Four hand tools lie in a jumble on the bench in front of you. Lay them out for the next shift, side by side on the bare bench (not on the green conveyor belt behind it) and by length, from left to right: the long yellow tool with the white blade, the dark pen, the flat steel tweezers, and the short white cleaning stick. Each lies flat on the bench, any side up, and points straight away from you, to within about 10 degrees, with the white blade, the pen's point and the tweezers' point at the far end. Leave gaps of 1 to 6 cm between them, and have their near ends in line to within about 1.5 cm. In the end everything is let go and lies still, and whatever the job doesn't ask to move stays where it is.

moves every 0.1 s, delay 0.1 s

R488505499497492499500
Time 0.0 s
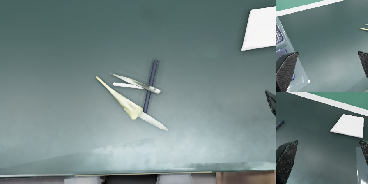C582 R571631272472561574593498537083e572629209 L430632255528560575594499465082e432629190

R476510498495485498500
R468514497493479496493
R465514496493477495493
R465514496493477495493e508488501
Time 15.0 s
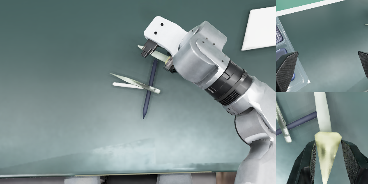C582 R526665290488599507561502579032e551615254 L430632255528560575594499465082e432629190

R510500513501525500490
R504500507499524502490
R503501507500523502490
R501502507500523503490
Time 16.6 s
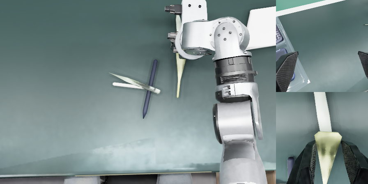C582 R532673298500599516600501494032e543621254 L430632255528560575594499465082e432629190

R502506501
R502506501
R501503501501499498528
R502501501501499498528
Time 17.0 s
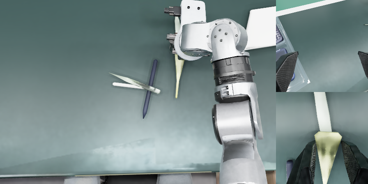C582 R532675298499599516600502493034e543621254 L430632255528560575594499465082e432629190

R502500501501499498523
R502500500501499498505
hold
hold
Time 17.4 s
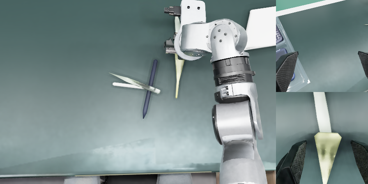C582 R532675298500599517600501494059e543622254 L430632255528560575594499465082e432629190

hold
hold
hold
hold
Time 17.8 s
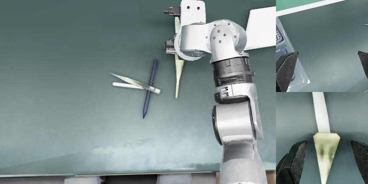C582 R532675298501598517600500494059e543622254 L430632255528560575594499465082e432629190

hold
R499495500500498500500
R499489500500496500500
R498483501502490501500
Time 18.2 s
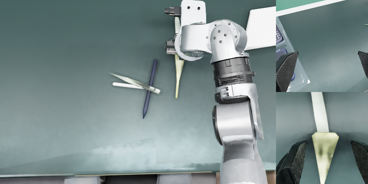C582 R533675298502599517600499495059e544622254 L430632255528560575594499465082e432629190

R497479503504484502500
R494482499505480502493
R492487494505477501493
R490492491505477501489
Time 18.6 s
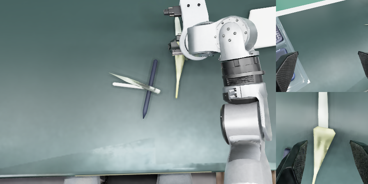C582 R533669298498598521599500513055e547620253 L430632255529560575594499465082e432629190

R490494490505477501492
R491496490504477502489e521492495
R492496490504477502492e523487495
R489499488504477502488
